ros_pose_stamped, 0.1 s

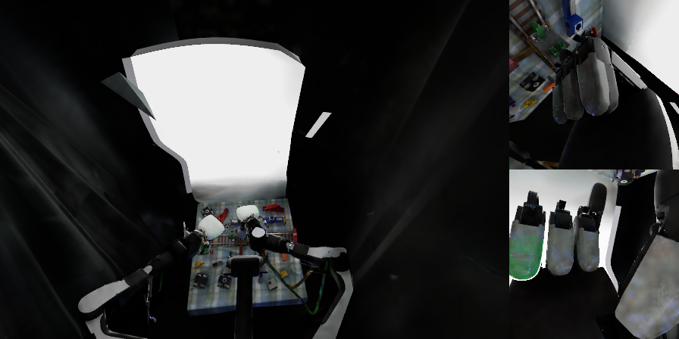R 502 40 118, 0 77 -64, -100 0 0, 54, tips 52 117 67, 60 40 74, 27 85 -6, 44 78 -15, 57 75 -29. L 453 146 117, -15 -37 -92, 80 -60 11, 90, tips 32 -131 74, 37 -15 84, 19 -77 4, 34 -75 -9, 48 -74 -22. Camera -47 -45 1183, 64 0 -77, -3 -100 -3
right_pose: {position: {x: 0.5019, y: 0.0397, z: 0.1175}, orientation: {x: -0.639, y: 0.640, z: 0.302, w: 0.300}}
right_gripper: {position: 0.0541}
right_thumb: {thumb_x: 0.0519, thumb_y: 0.1174, thumb_z: 0.0668}
right_index: {index_x: 0.0602, index_y: 0.0400, index_z: 0.0735}
right_middle: {middle_x: 0.0273, middle_y: 0.0849, middle_z: -0.0060}
right_ring: {ring_x: 0.0441, ring_y: 0.0783, ring_z: -0.0151}
right_little: {little_x: 0.0572, little_y: 0.0754, little_z: -0.0291}
left_pose: {position: {x: 0.4526, y: 0.1460, z: 0.1169}, orientation: {x: 0.881, y: 0.428, z: -0.151, w: 0.135}}
left_gripper: {position: 0.0900}
left_thumb: {thumb_x: 0.0320, thumb_y: -0.1313, thumb_z: 0.0740}
left_index: {index_x: 0.0369, index_y: -0.0150, index_z: 0.0842}
left_middle: {middle_x: 0.0193, middle_y: -0.0766, middle_z: 0.0037}
left_ring: {ring_x: 0.0343, ring_y: -0.0754, ring_z: -0.0087}
left_little: {little_x: 0.0481, little_y: -0.0743, little_z: -0.0223}

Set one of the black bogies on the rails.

right_pose: {position: {x: 0.5016, y: 0.0383, z: 0.1169}, orientation: {x: -0.638, y: 0.644, z: 0.300, w: 0.298}}
right_gripper: {position: 0.0600}
right_thumb: {thumb_x: 0.0520, thumb_y: 0.1169, thumb_z: 0.0667}
right_index: {index_x: 0.0602, index_y: 0.0405, index_z: 0.0734}
left_pose: {position: {x: 0.4289, y: 0.1585, z: 0.1160}, orientation: {x: 0.914, y: 0.372, z: -0.099, w: 0.125}}
left_gripper: {position: 0.0830}
left_thumb: {thumb_x: 0.0325, thumb_y: -0.1296, thumb_z: 0.0742}
left_index: {index_x: 0.0373, index_y: -0.0167, index_z: 0.0841}
